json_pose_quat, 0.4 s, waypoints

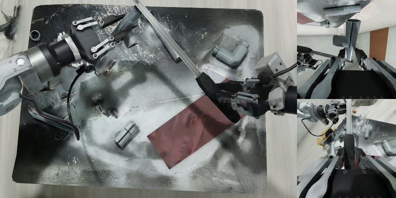R 465 -125 157, 24 78 -57, 68 -56 -48, 28. L 611 48 156, 54 -81 -21, 84 53 11, 28. Camera 295 -6 846, 21 2 -98, 1 -100 -1
{"right": {"position": [0.465, -0.125, 0.157], "rotation": [0.375, -0.840, -0.284, -0.270], "gripper": 0.028}, "left": {"position": [0.611, 0.048, 0.156], "rotation": [0.567, 0.406, 0.665, -0.266], "gripper": 0.028}}

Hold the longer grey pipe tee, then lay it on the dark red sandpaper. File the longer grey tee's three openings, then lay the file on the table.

{"right": {"position": [0.464, -0.125, 0.153], "rotation": [0.377, -0.841, -0.282, -0.267], "gripper": 0.000}, "left": {"position": [0.612, 0.050, 0.155], "rotation": [0.571, 0.422, 0.658, -0.252], "gripper": 0.000}}
